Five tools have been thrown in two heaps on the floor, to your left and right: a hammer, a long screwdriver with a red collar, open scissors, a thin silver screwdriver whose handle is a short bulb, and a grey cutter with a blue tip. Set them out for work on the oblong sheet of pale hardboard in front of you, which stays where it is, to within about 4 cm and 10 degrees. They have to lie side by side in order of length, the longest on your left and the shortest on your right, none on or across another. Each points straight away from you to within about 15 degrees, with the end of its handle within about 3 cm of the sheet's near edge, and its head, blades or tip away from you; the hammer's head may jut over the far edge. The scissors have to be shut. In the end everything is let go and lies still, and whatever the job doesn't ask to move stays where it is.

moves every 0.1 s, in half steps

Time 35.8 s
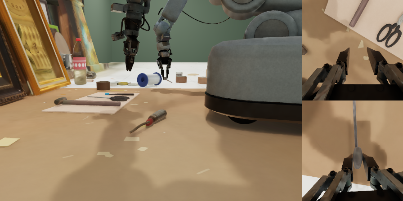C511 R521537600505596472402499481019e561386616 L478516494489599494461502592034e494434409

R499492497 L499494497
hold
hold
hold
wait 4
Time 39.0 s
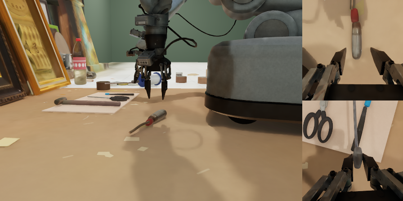C511 R478536550471596497486499599019e554412604 L506535438502600500411502545047e530420361

R469516459499534502490 L504516497e528518502
R471518462498532499490 L504516497e531520504
R477520469498526499490 L504518497
R480522473500520500490 L503518495
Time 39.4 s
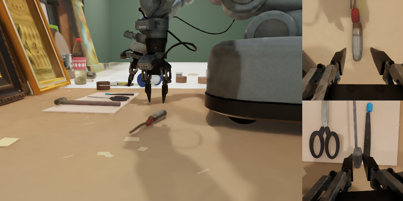C511 R472539543470595503507499600019e549420597 L506538438502600500411502545047e533422362

R489530481501516498490 L502512496
R490532484500514500490 L501506498
R495524496500510500490 Le523510502
R501520498 Le528512502
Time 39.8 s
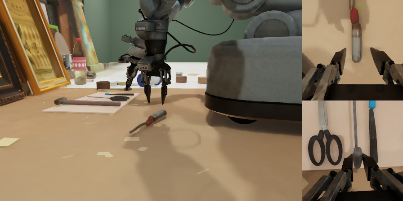C511 R471544540471595505515499599019e547425592 L506539438502600500411502545047e535424363

R499522497 L505502498
R500516496 L502502496
R504514497
R503514499
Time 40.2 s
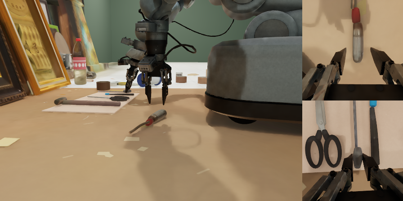C511 R470547540471595505516499599019e546426591 L506539437502600500411502545047e536424363

R503518499 Le525510503
R503518499 Le529512505
R503518499 L504500502
R502518496
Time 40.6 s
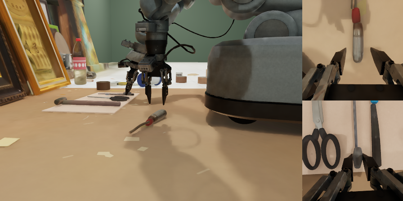C511 R470550540471595505516499599019e546427590 L506539438502600500411502545047e539426363

R502512496501500498514
R504504497501500498513
R503502499500500500510 Le522510504
Le521508503
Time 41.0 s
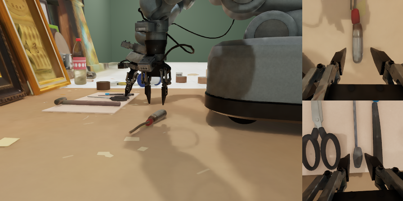C511 R470551540471596505515499599030e546427589 L506539437502600500411502545047e541427364

hold
R503502499
hold
hold
hold
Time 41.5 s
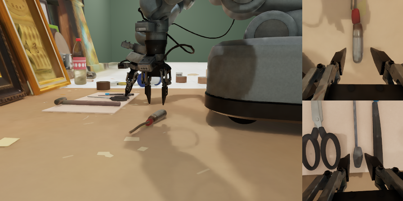C511 R470551540471596505515499599030e546427589 L506539437502600500411502545047e541427364

hold
hold
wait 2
R503488499 L502514501502500501500
R505476498 L502530501
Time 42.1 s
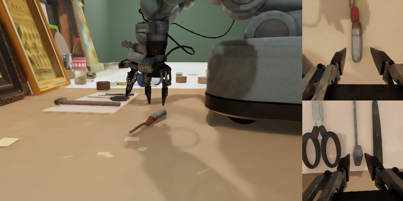C511 R471550540471596505515499599030e546427590 L506541438502600501411501545047e542428365

R504462500 L503544495501500498500
R504452502 L501548494
R505448513 L499542493e522524519
R504448524 L500536496e523522517
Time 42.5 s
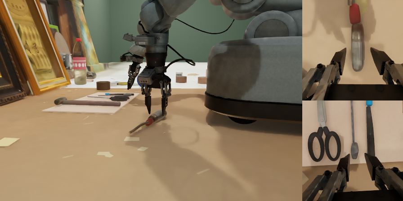C511 R473541542471596505515499599030e549423595 L506549438502600501411501546047e545432367

R504450539 L503522495500498500460
R504452544e534474536 L499510493500498500460
R505454546e535474534 L497504496500498500463
R503456546 L499504497498500499473
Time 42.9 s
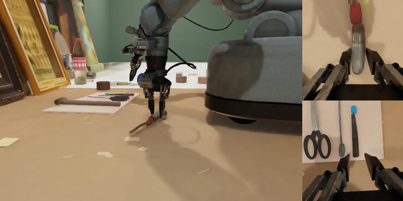C511 R475532551472596505515499599030e555417602 L506551438503600502411502545027e546433368

R503456546501500503500 L500498496498500499473
R502456547 L500494496500500500473
R505456546 L499472497
R502454547 L498450499e509486486
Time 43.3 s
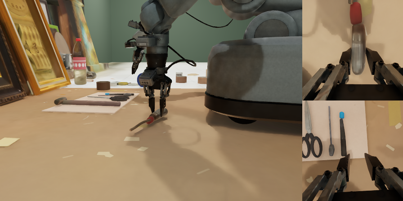C511 R477524561471595506515498599030e561410608 L507548437503600501411502545027e546431367

R501456545498500504500 L496438503e511484485
R502458543 L498438504
R504466537 L495448502
R500470529 L496460503
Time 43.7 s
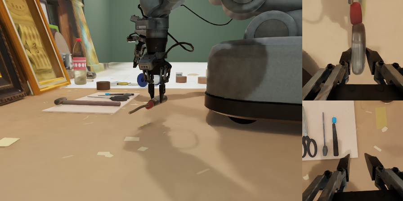C511 R478518569470595506516499599030e567404612 L506537437503600501411502545027e547428364

R499482513e503478508 L499478502
R496492505e496486505 L499492502e508504502
R498498499 Le509506504
hold
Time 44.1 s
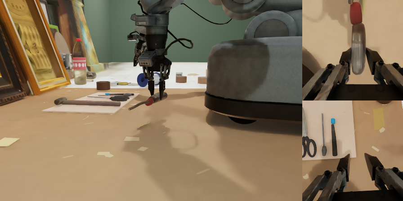C511 R478516570470595506516499599030e567402613 L506535437503600502411502545027e548428364

R496496500
R496496500
hold
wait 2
R505500518 L491498515500506500490
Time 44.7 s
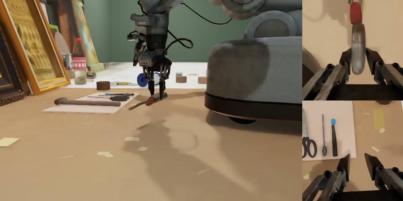C511 R478516570469595505515500599030e568401613 L506535438503600501411502546027e547428364

R509502537 L480498528500514500490
R514502564 L468500545500522500490
R517502572502502501500 L461502550500526500490
R519502577 L456502557502526501490
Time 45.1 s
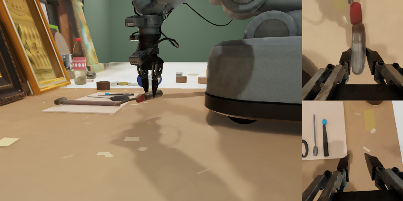C511 R481516581469595505515500599030e573398615 L500535447503600501420502560027e540434370

R520504576502500501500 L457502553499528502490
R518504575 L457502553499528502490
R520504576 L458500557500528500490e436518543
R517502568502502501540 L455502554500528500490e431512543
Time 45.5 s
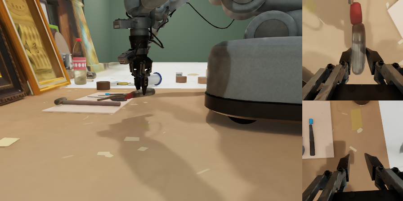C511 R484516595468595505515500599036e579394617 L492534458503600501435501576027e529439379

R515502562504502502540 L455502554499528502490
R514502551502502501540 L457502553498528499490
R512502545502502501540e506480505 L457502555498528499490
R510502544502500501529e503480504 L453502553499526502490e435500549
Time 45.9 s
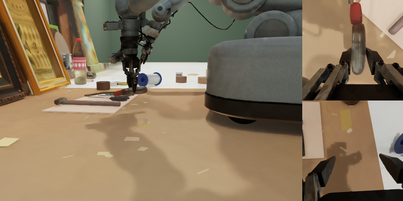C511 R486517604467594505515500599091e582391618 L483534470504600500452502588027e519442390

R510502544502500501516 L457502553500526500490e434492546
R510500540 L456500552500528500490
R508500530 L455500554499528502490
R505502522 L456502550497528501490
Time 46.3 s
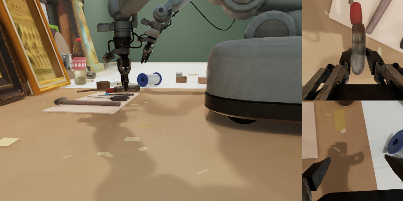C511 R488517610467594505516500599101e584389618 L475534482503600500472501596027e508441400

R506502520 L456504552498528499490e442484557
R507502519 L454506551498526499490e441478556
R507500519 L450506550499526502490
R507500519 L456510550499526502490
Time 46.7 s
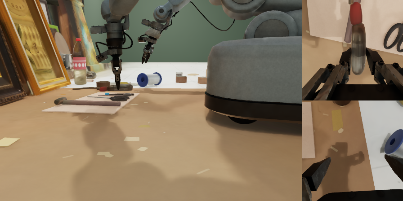C511 R488517612467594505516500599101e584388618 L466535493503600499492501600027e498438413

R506502520e495488502 L456514548497526501490
R505502513e492488503 L461516541497522501490e459476558
R501500507 L465518532499518502490e460470548
L471522520497514501490
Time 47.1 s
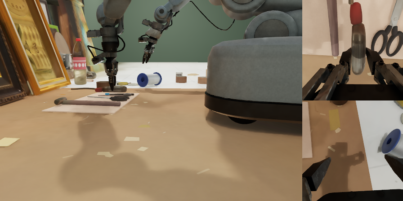C511 R489517615467594506516499599101e584387619 L459538502503600499508501600027e491435424

L479524517498512499490
L483530512498508499490
L486532507497504501490e484484530
L491522500e481480517
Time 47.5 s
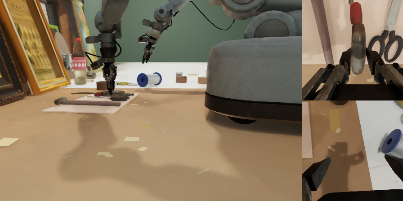C511 R489517614467594506516499599101e583387619 L457543506503600498514502599027e489433431

L491514496
Re490490502 L493516497
Re490488502 L498518499
L499518497
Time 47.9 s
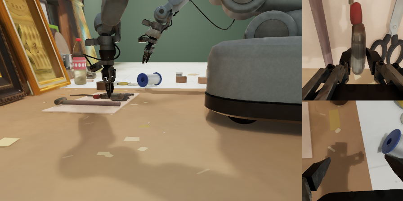C511 R489517615467594506516499599101e582386619 L456546506502600498514502599027e488432433

L502518496e489488508
L502516496e486486507
L492514494
L495514497
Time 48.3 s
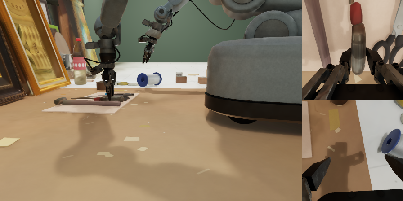C511 R489517615467594506516499599101e582386619 L456549505503600497514502599027e487431434

L498508499500500500515
L499504497500500500515
L501502498500500500513e491490500
Re493492501 L499502497500500500505e491490500
